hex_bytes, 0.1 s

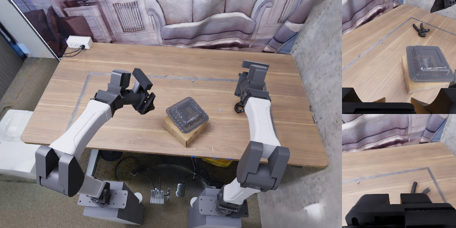R 318 708 549, 16 58 80, 98 2 -21, 0. L -87 707 471, 67 59 45, 56 0 -83, 51. Camera 904, 1 86 51, 100 -1 0

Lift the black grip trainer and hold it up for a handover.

76083C8DC7AE7DF82BB758008008008008008004DD
